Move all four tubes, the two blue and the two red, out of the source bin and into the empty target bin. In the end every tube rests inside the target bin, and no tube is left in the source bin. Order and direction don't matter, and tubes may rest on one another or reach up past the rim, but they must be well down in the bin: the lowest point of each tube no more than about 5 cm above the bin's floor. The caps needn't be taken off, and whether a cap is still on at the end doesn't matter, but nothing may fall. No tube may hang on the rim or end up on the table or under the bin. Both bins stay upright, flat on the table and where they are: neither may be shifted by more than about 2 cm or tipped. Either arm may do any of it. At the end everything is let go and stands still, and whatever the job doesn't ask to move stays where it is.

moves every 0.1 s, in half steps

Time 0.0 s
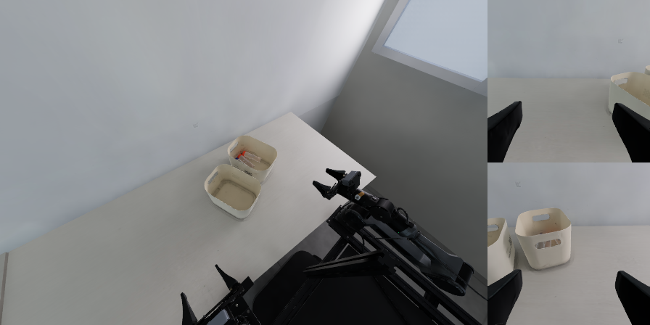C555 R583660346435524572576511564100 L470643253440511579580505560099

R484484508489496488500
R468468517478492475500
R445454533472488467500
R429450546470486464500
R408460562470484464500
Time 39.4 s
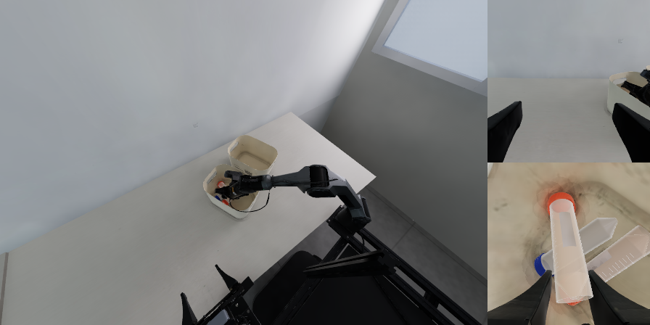C555 R478700341457588520590542511039 L470643253440511579580506560099

R496486500
R496488500
R496490502
R498492501
R500496500
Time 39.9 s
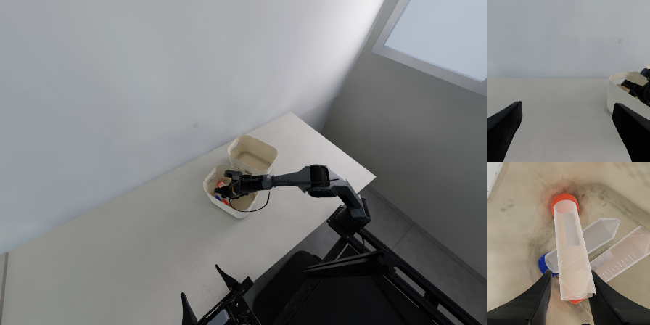C555 R477698341456588520590543511039 L470643253440511579580506560099

hold
hold
hold
R512480496
R522458491
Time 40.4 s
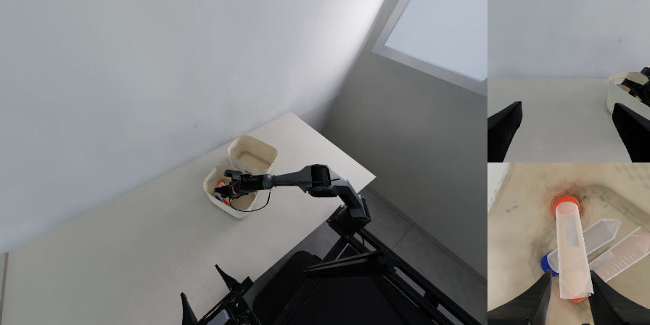C555 R477697341456587520590543511039 L470643253440511579580506560099

R527430488
R527416488
R525396496502494495500
R521380505504486495500
R521376536509474500540
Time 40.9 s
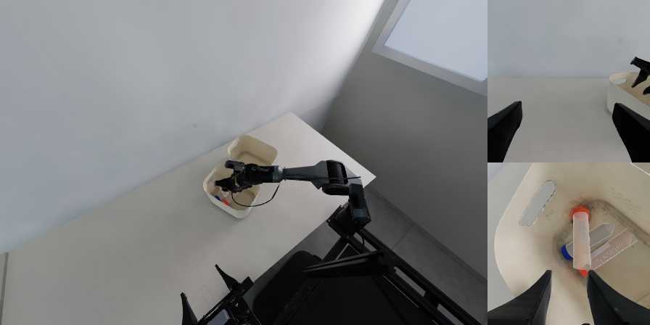C555 R480674340454586520588543517046 L470643253440511579580506560099

R528384567513466502540
R538410602517462502540
R543428620520458503522
R545446628522454502509
R544456631522452504500
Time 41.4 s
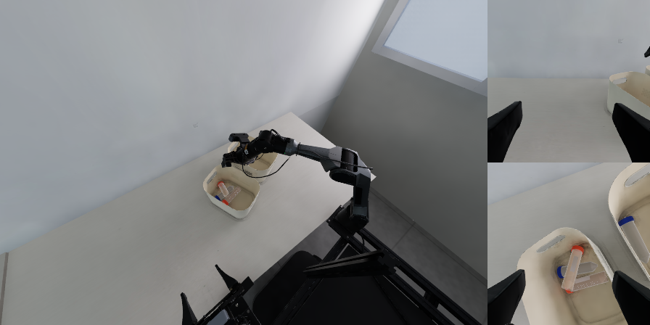C555 R487656362446582517578542546093 L470643253440511579580506560099

R544468631522450504500
R543476633522450502500
R540498633520450499500
R539518631517450493500
R529572589514452493500
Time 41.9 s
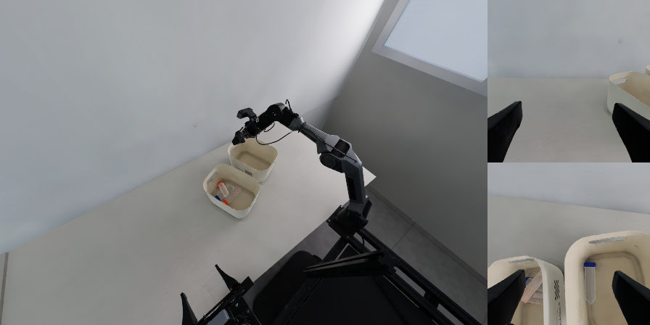C555 R496650391439579511557534575093 L470643253440511579580506560099

R517616550513452491500
R503648519511454490500
R491660505510456493500
R488648502509464495500
R488630502507470496500
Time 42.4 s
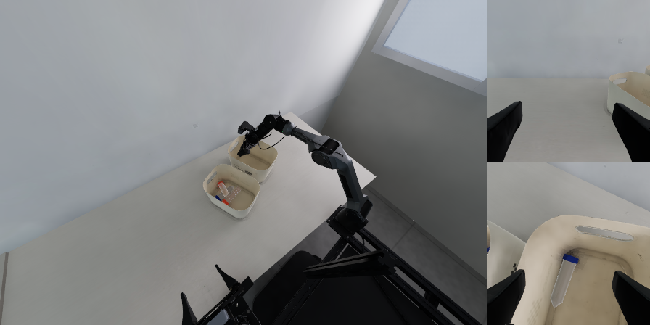C555 R497676393443582498532524592093 L470643253440511579580506560099

R486610503506478499500
R485598501504482500500
R487590500501490502500
R490588498
R495564498
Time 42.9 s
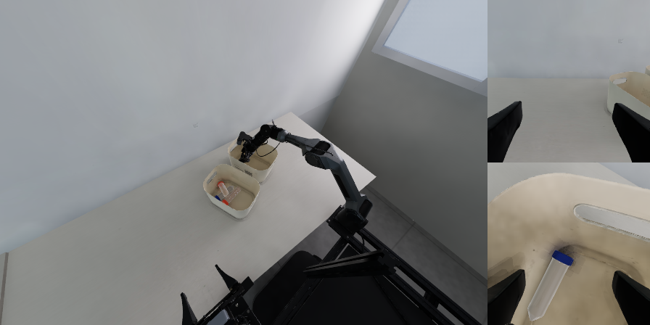C555 R496692394444582495521520595093 L470643253440511579580506560099

R497542499
R497524499
R497518499
R499516498
R501512497
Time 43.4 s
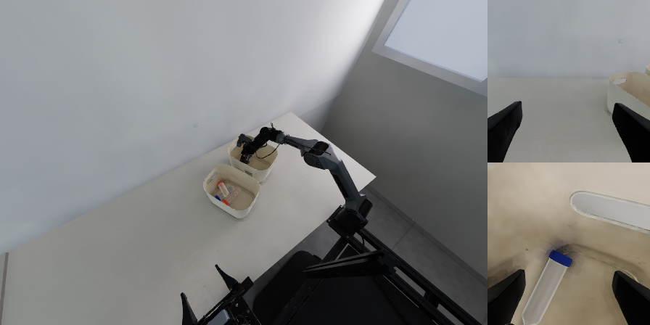C555 R495695394443582495522522595093 L470643253440511579580506560099

R501506497
hold
hold
hold
R503528496500504500500
R503558492498506501500
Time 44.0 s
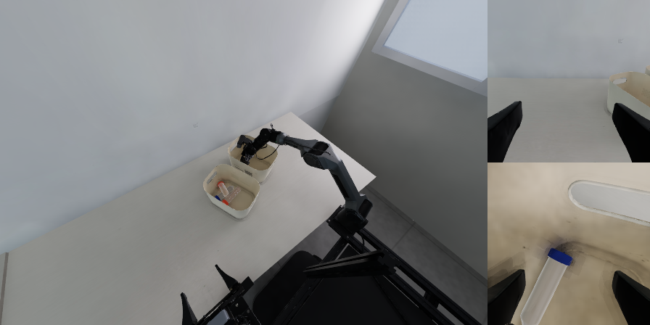C555 R496698393443582495523522595093 L470643253440511579580506560099

R503558492
R500546496
R499532498
R498516501
R497508499
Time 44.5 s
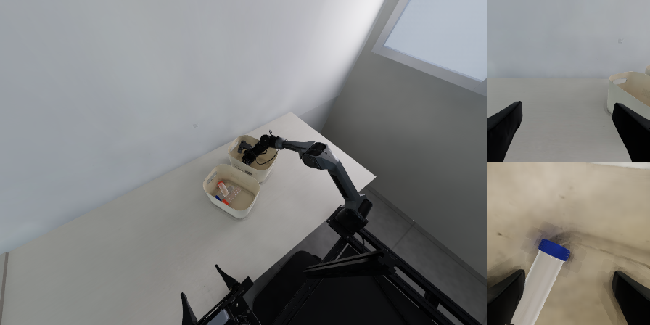C555 R496707392443582495525523594093 L470643253440511579580506560099

hold
hold
R511498492501490493493
R522496486502480487493
R531494482503472485478
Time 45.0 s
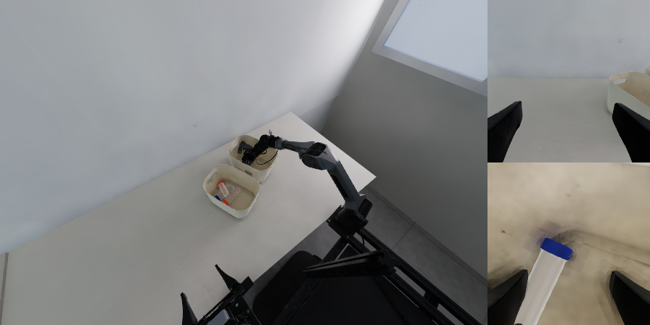C555 R496707392444582494523522595088 L470643253440511579580506560099

R534492480507468483482
R527488486505476488491
R521482493504480491481
R518476495505482493482
R515476499506486495491
